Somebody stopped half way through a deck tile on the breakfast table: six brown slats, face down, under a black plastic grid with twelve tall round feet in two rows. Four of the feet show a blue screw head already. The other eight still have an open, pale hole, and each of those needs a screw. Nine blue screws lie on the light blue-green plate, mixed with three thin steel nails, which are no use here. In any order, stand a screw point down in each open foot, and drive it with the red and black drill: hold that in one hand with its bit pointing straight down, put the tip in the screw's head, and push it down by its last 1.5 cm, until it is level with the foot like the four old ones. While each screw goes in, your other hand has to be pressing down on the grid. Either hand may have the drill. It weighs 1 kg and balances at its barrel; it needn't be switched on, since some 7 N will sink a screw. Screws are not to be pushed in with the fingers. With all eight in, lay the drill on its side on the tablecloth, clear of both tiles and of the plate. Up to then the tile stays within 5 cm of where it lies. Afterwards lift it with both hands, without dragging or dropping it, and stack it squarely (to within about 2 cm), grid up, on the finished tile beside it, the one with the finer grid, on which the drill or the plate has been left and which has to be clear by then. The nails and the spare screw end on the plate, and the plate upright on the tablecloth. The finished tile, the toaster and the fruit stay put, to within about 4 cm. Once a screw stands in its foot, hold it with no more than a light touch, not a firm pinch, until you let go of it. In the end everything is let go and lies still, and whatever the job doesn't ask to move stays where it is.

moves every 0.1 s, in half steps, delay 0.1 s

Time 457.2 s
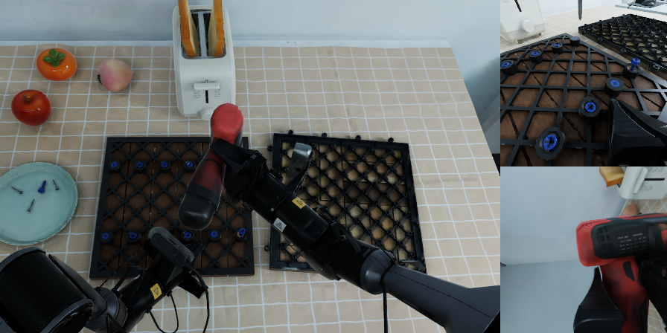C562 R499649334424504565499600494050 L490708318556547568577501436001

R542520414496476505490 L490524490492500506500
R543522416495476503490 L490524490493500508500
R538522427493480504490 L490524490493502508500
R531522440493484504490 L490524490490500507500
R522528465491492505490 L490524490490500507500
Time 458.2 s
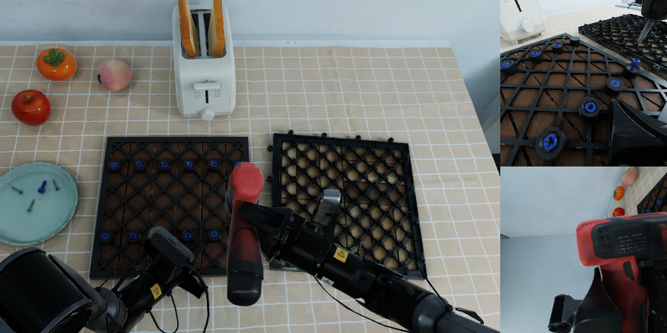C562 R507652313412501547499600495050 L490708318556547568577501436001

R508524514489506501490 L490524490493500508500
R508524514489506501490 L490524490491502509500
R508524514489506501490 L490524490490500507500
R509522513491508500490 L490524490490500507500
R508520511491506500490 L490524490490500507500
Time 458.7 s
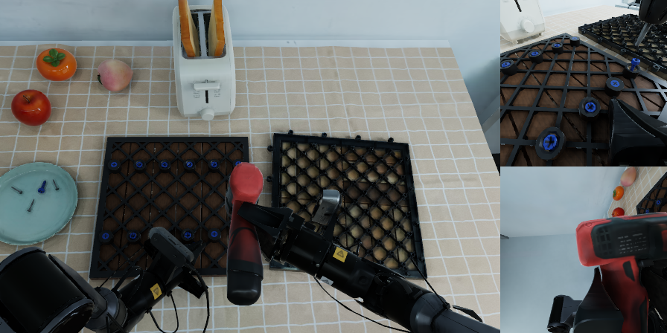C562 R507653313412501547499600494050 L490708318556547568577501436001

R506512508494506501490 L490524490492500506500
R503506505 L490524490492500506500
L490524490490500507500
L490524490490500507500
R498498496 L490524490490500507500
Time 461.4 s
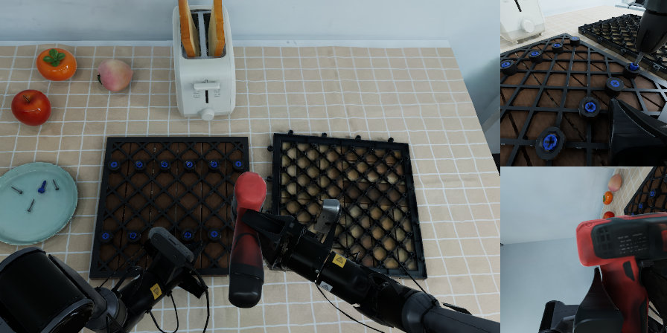C562 R509661313413505550500600490050 L490708318556547568577501436001

R508558494484502488490 L490524490492500506500
R506554494487502489490 L492524489490500507500
R504550495488502490490 L492524489490500507500
R503542494490500490490 L490524490490500507500
R502534495491500491490 L490524490490500507500
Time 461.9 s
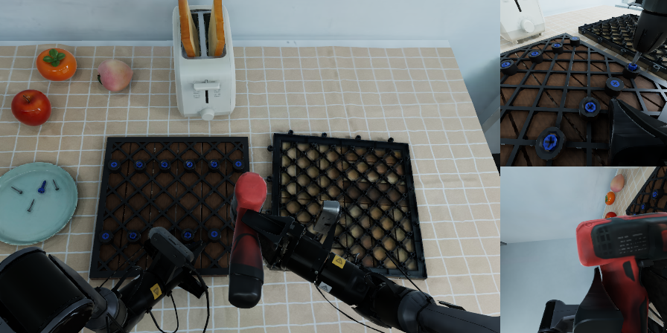C562 R509661313414503550499600492050 L490708318556547568577501436001

R502526495493498495490 L490524490492500506500
R501518493494498497490 L490524490491500509500
R501518493494498497490 L490524490493502508500
R499520494494498497490 L490524490490500507500
R499520494494498497490 L490524490490500507500
R499518494494498497490 L492524489490500507500
R502518495494498497490 L490524490492500506500
R502520495494498497490 L490524490492500506500
R499518494494498497490 L490524490490500507500
R499518494495498498490 L490524490490500507500
R502518495494498497490 L490524490492500506500
R500516496 L490524490493502508500
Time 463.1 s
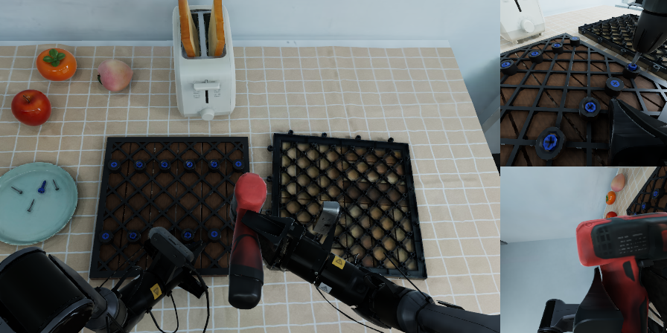C562 R509661313413502550498600493050 L490708318556547568577501436001

R501514497494500497490 L490524490493502508500
R501514497494500497490 L490524490490500507500
R502514499494500497490 L492524489490500507500
R502514499494500497490 L490524490490500507500
R502514499495500496490 L490524490492500506500
R502514499495500496490 L490524490492500506500
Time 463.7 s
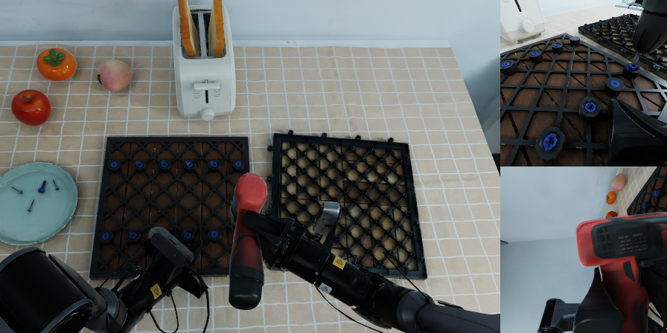C562 R509661313413502550498600493050 L490708318556547568577501436001

R502514499 L490524490490500507500
R500512500 L490524490490500507500
R500510500 L490524490491500509500
R500510500 L490524490493502508500
R500510500 L490524490492502506500
R500506500 L490524490490500507500
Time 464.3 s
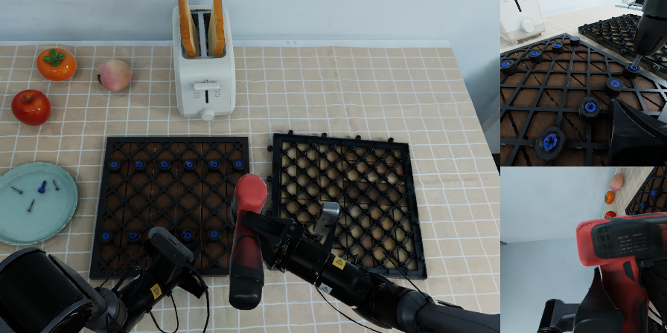C562 R509662313413503550499600491050 L490708318556547568577501436001

R500504500 L492524489490500507500
L492524489492502506500
L490524490490500507500
L490524490490500507500
L492524489492500506500
L492524489493502508500
L490524490493502508500
L490524490490500507500
R500468500501500502490 L491514491492500506500
R499434498 L493504490492500506500
R498402501503500505490 L494478494496500505500
R497374499507500510490 L496452497499500503500
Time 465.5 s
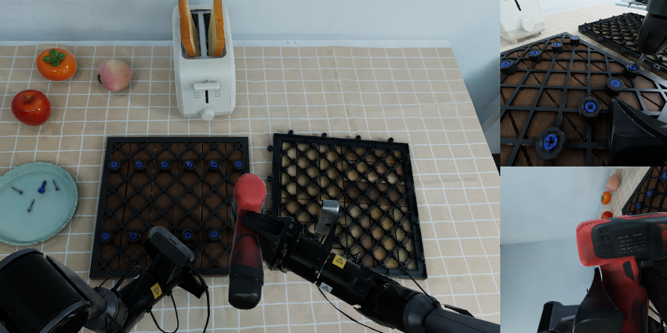C562 R509661313414509550503599487050 L490708317555549568577501436001

R494380501515500515490 L501428502505502497500
R490376503526498523490 L506408508511502492500
R486374503531494529490 L511416512513500491500
R485376501534494529490 L509430513513500491500
R487380500533494528490 L511448512511500492500
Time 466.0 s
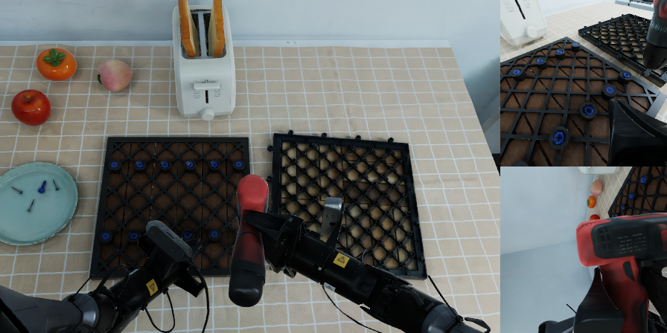C562 R510662313416521550510597477050 L489700316554552566577501436001

R487380500531494529490 L509458513511500492500
R488392502530494527490 L509462513510500493500
R489420497523494522490 L508464511511500492500
R495452496515496515490 L509464513510500490500
R499478498506498508490 L509464513510500490500
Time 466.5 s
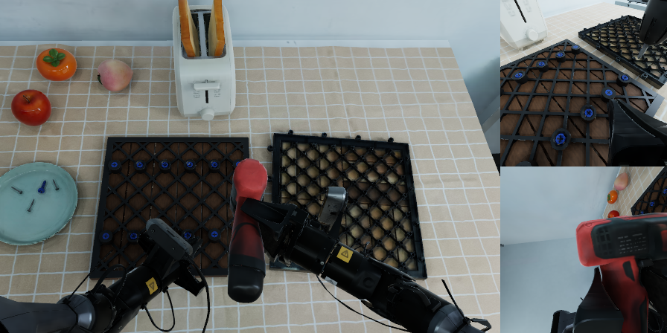C562 R508649313413506550501599490050 L489699316554552566577502436001

R505494502504502500490 L508468511509500491500
R511500503507506496490 L506476508508500494500
R526504502516512487490 L505486504
R540510503523516479490 L501494502
R559520505531524465490
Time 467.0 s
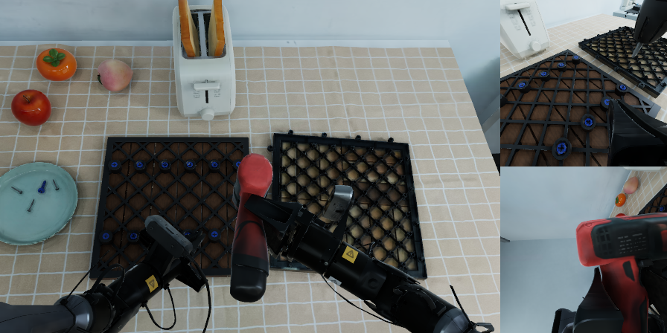C562 R510645313415502552501600498050 L490694318556547568577501436001

R572528507536530458490
R584534509541534449490
R590534511541534446490
R589536509539532441490
R586534508536532440490
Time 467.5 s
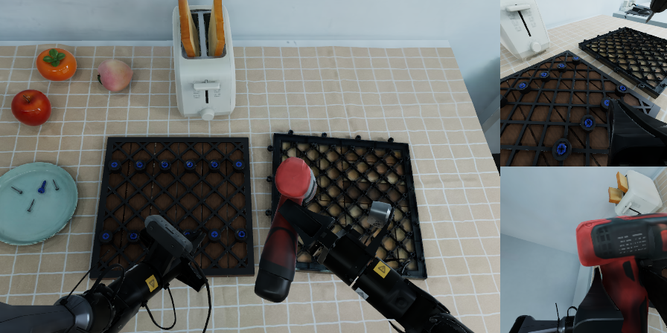C562 R526647314428507570531593522050 L490694318556547569577501436001

R585536507532530437490
R588538507529530435490
R588540507523528433490
R585542507520528431490
R582542506515526426490
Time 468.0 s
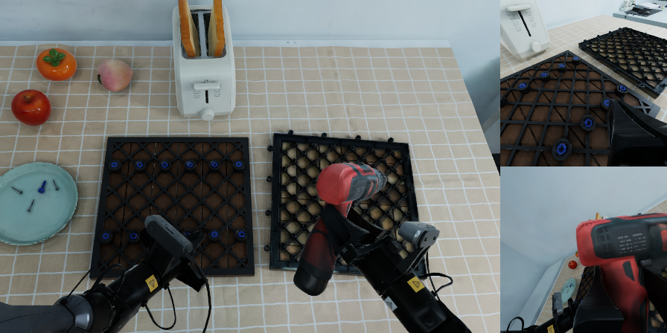C562 R544651316450514585567568529050 L490694318556547569577501436001

R584542505510526425490
R585544507502526424490
R588546507496526425490
R590544506489524424490
R592538507484524427490
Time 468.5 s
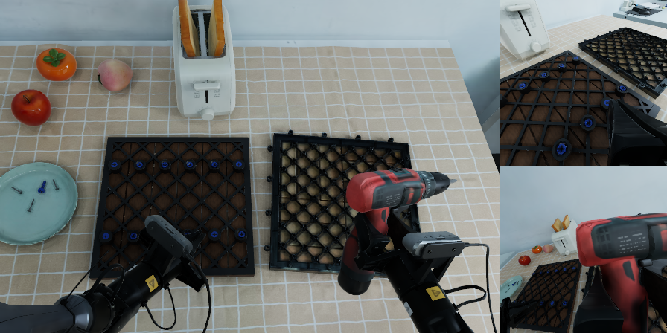C562 R562658317475527593594530516050 L490694318556547569577501436001

R595534508476520429490
R597536507468518431490
R591540505458516439490
R565536504464506458490
R563542503458504464490
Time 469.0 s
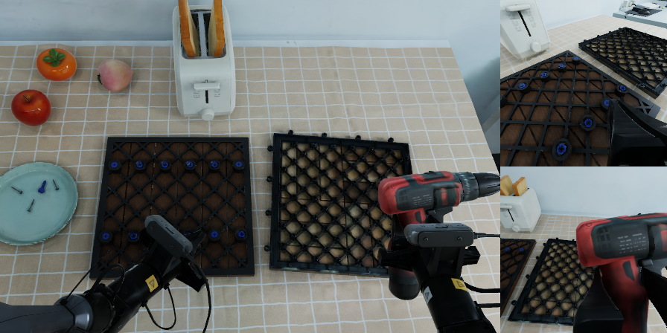C562 R579663317505546589599489501050 L490694318556547569577501436001

R570544503451500467490
R580544505444500467490
R584546505441496475490
R583550503440496482490
R584554500439490492490
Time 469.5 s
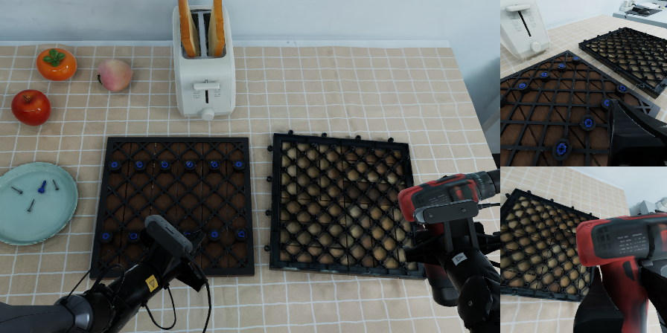C562 R596672318518573566593466512050 L490694318556547569577501436001

R580558498439488501490
R577560495445482511490
R573562493449478518490
R567566489455472526490
R561568488461470532490
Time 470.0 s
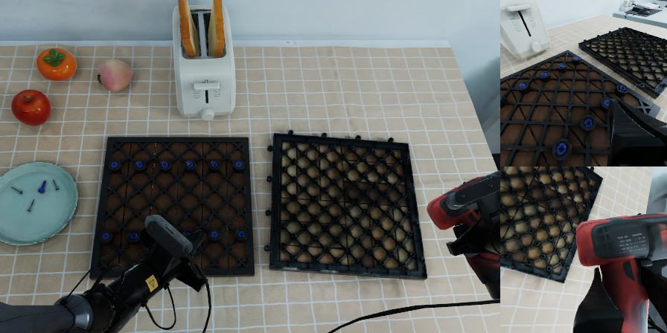C562 R614679320514589544590470533050 L490694318556547569577501436001

R554568487469466539490
R544568485476464545490
R528560485483468545490
R509552484490470544490
R484540483490478541490
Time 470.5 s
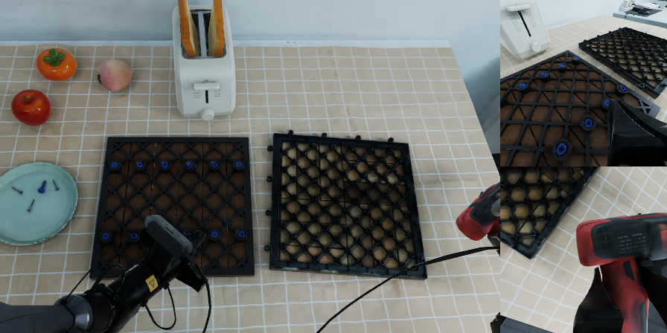C562 R634689321496594533581484556050 L490694318556547569577501436001

R465530482491484539490
R449520482492492536490
R439514480492496536490
R435512480491498534490
R436512482489500535490
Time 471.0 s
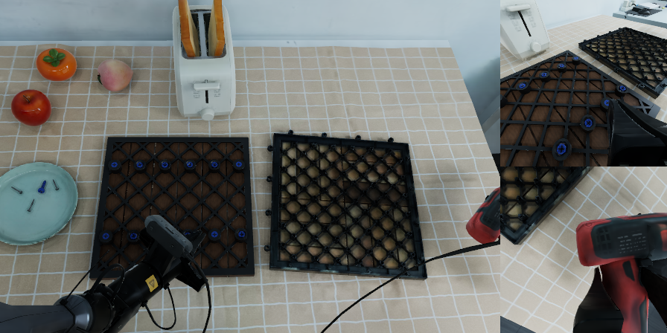C562 R640692322491594533576486563050 L490694318556547569577501436001

R436512482489500535490
R436512482489500535490
R440510482490500532490
R449508482491500525490
R460506485493498520490
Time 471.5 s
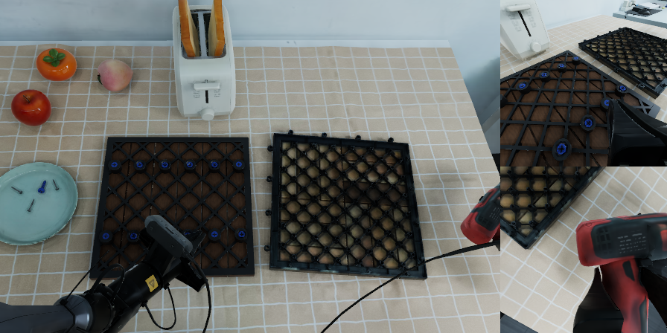C562 R636692321484594532578492562050 L490694318556547569577501436001

R468506487494496514490
R477504492496496509490
R486502494
R492502498
R497500499
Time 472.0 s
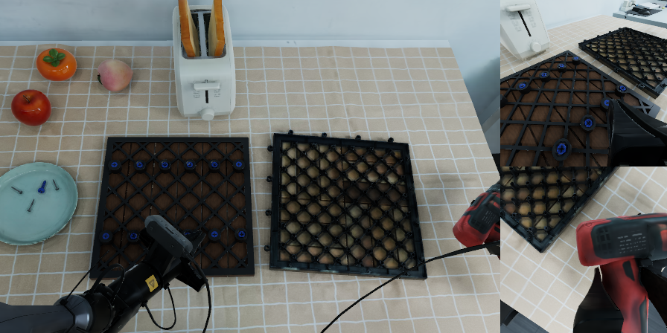C562 R632693319477593529578500562050 L490694318556547569577501436001

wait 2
R500504500
R500510500
R502528499
R503542501
R505554502
R507558501
R507550501
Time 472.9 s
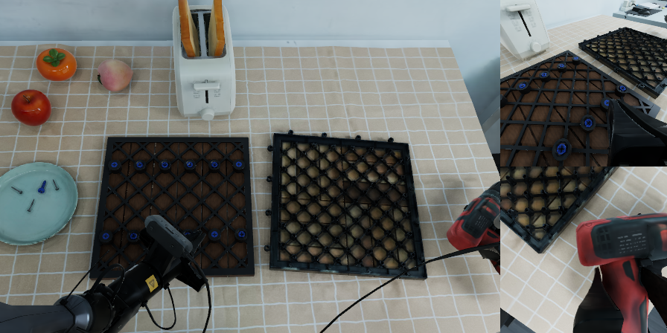C562 R631699319476593528578501562050 L490694318556547569577501436001

R505540502
R505528502
R505522502
R503520501
R502520499
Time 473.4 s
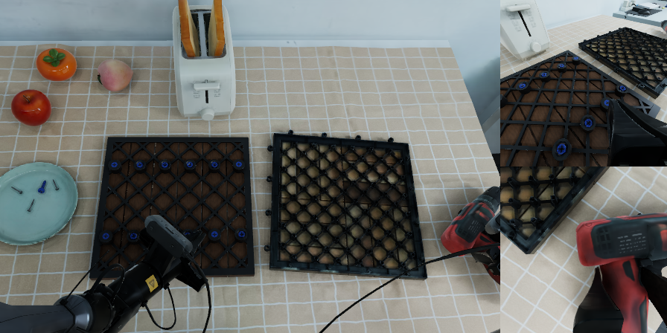C562 R632706319477593529578500562050 L490694318556547569577501436001

R501518497
R501516497
R501510497
R499506498
R499506498
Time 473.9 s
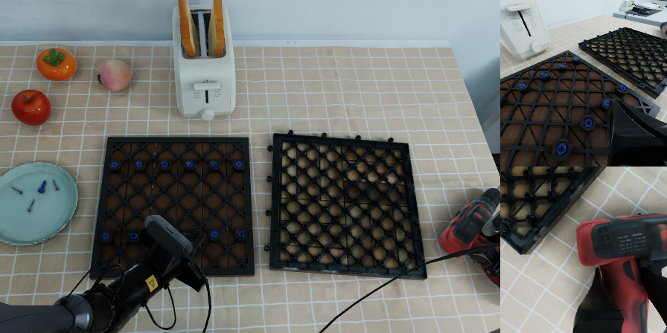C562 R632708319477593529578500562050 L490694318556547569577501436001

R499506498
R501504497
R501504497
hold
hold
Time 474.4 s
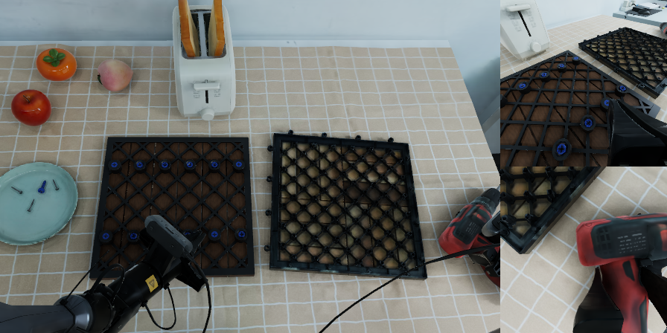C562 R632708319477593529578500563050 L490694318556547569577501436001

R499502498499500498514 L491500500500500509500
R499502498499500498506 L480500501501500515500
L451504501500500534500
R501512493 L424506502498498551500
R501514493496500500524 L397510503487498561540
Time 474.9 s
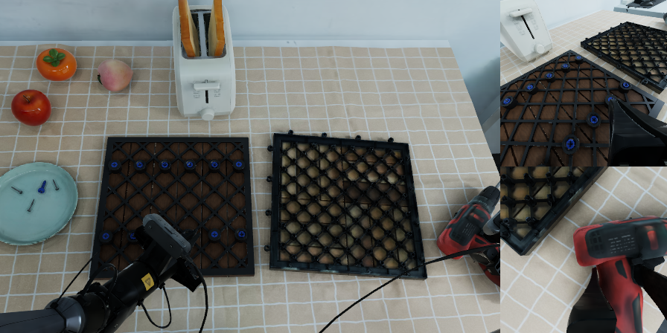C562 R632706320478592531578498563056 L484693318549553569575514436001

R501514493496500500524 L385510501479500563540
R498512492496500502513 L380506501468504554531
R495510491 L381504498460506544512
R494508492 L382504495451508524500
R494504494 L385502493449512507500
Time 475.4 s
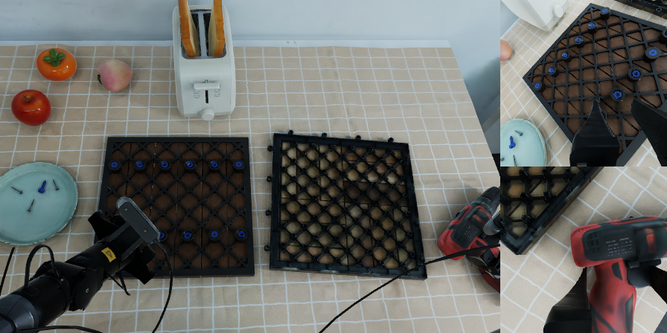C562 R633707320479593531578497562080 L461694319526577558568528433045

R494484494 L409498492455516488500
R494466494 L426496492462514475500
R494440494 L452512492473512476500
R499418498 L474524494483508477500
R495410498499500498500 L494524497491506484500
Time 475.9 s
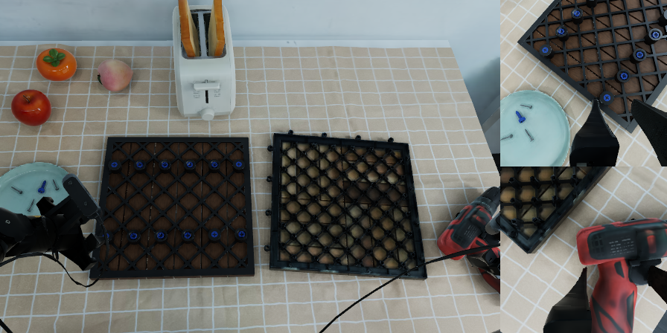C562 R632703319477593529578499563080 L441695319533587536565507425045

R488412499497500499500 L504516500494504489500
R461434507492500498500 L510510497494502494500
R437454518489502497500 L512506496494502494500
R401474531486502494500 L512504496494502494500
R374490536483502493500 L511504494494502494500
